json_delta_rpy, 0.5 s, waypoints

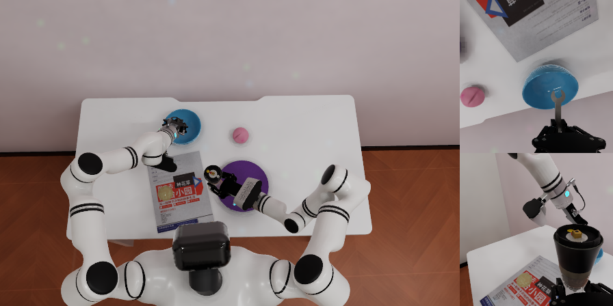R 316 -7 176, 48 74 -46, 83 -55 -1, 35. L 540 123 161, 61 -12 -78, 29 95 8, 10. Camera 10 -42 1392, 32 -1 -95, -2 -100 1

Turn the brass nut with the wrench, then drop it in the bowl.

{"right": {"position": {"x": 0.1, "y": -5.0, "z": 0.0}, "rotation": {"roll": -0.1, "pitch": 0.0, "yaw": -0.1}, "grip": 0.00}, "left": {"position": {"x": 20.5, "y": -1.3, "z": -66.0}, "rotation": {"roll": -1.2, "pitch": -0.9, "yaw": 1.5}, "grip": 0.00}}
